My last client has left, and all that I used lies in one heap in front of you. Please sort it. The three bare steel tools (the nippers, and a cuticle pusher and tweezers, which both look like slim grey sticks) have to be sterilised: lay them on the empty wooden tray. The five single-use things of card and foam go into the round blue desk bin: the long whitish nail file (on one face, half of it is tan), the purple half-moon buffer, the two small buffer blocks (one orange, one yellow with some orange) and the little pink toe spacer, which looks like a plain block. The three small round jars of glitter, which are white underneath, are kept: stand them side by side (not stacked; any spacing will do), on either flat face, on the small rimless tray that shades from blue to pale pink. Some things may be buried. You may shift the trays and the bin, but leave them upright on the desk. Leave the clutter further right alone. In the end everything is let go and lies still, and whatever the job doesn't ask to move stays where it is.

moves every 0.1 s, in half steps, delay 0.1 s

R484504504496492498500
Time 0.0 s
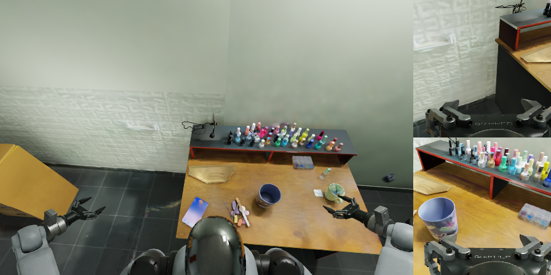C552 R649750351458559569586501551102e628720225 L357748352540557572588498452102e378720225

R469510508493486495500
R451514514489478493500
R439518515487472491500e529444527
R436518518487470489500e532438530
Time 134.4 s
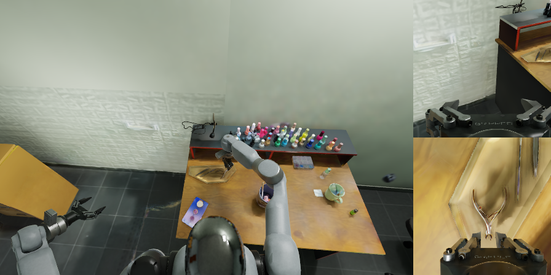C552 R527809429501600496450504587024e573701358 L357748352540557572588498452102e378720225

R529404491
R527424489e549460486
R513462490e527484491
R500486498
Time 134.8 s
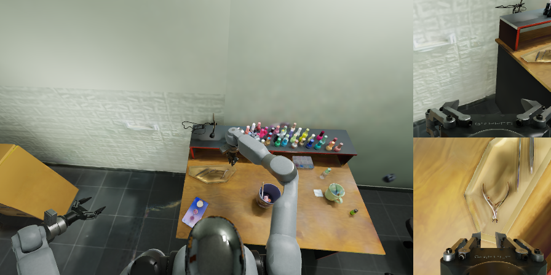C552 R533792427501600496450504587024e582692356 L357748352540557572588498452102e378720225

R496498498
R496500498
R496500498
R496500498
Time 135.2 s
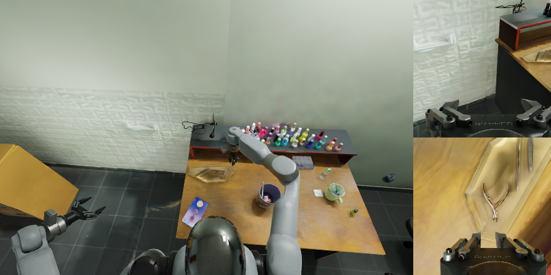C552 R533792427501600496450504587024e583691356 L357748352540557572588498452102e378720225

hold
hold
hold
hold
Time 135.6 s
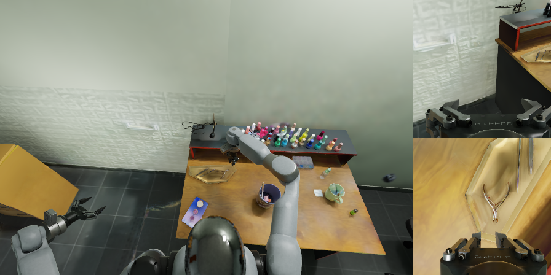C552 R533792427501600496450504586024e582691356 L357748352540557572588498452102e378720225

hold
hold
hold
hold
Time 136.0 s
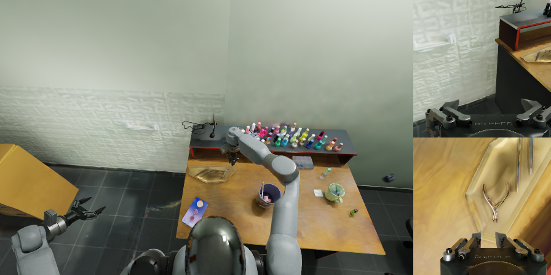C552 R533792427501600496450504586024e582691356 L357748352540557572588498452102e378720225

done
